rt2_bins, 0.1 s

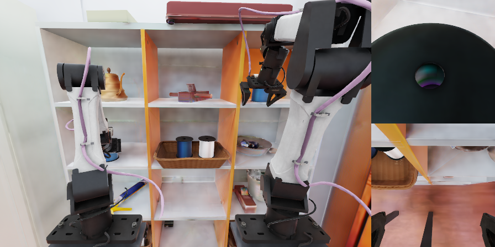R 279 -260 614, 47 3 -88, 0 -100 -3, 90. L 425 398 357, 79 27 -54, 32 -95 0, 76. Camera -299 13 676, 97 -1 -24, -1 -100 1

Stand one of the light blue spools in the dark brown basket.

0 128 128 128 128 128 128 0 128 128 131 128 127 128 154
